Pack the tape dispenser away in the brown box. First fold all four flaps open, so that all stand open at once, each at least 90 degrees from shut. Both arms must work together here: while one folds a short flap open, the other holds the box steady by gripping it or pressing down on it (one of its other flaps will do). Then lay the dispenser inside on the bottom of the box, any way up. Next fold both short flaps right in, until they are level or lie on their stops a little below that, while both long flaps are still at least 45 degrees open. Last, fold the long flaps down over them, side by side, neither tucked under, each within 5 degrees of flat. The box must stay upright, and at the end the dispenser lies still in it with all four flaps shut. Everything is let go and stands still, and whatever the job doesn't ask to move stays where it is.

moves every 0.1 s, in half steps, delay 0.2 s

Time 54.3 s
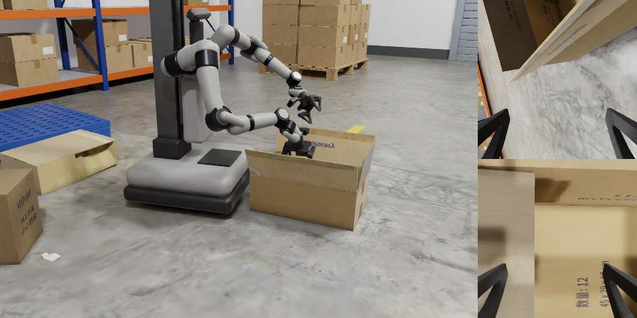C520 R573667703525587543590496457090e483605647 L595634759534560428465580549089e515555811

R580448416492514479500
R579450412489514476500
R578450404486516475500
R575454399484516475500
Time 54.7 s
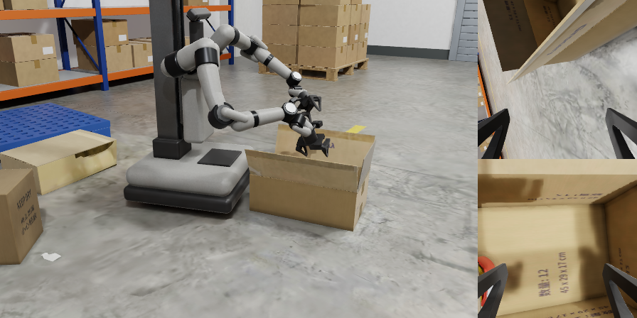C520 R590656686542583536583480448090e486601645 L595634759534560428465580549089e515555811

R572454398484518475500
R568458397483520478500
R565458395483520478500
R555466409484518480500
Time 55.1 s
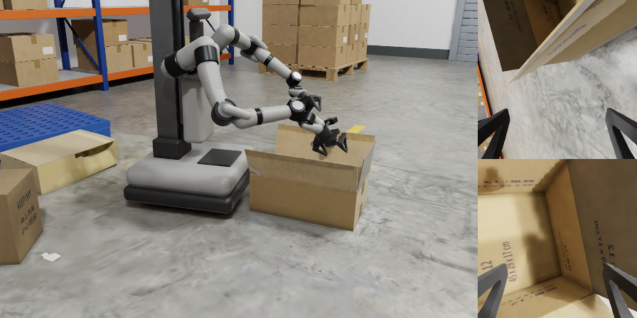C520 R605646663560577519570460441090e489598644 L595634759534560428465580549089e515555811

R542474417487518483500
R538512451494510493500
R538544474
R538556493
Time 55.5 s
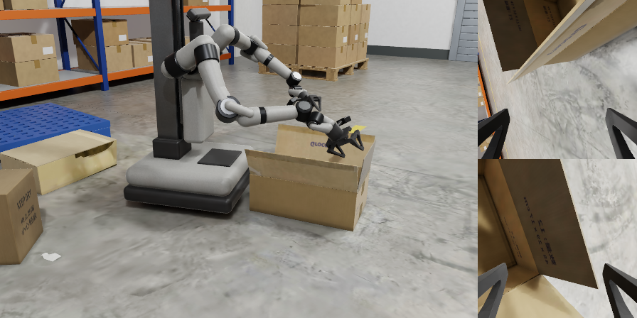C520 R615642646570571504558447438090e494595646 L595634759534560428465580549089e515555811

R537552498
R508530512502496499500
R478512531503496503500
R448510542503492510500
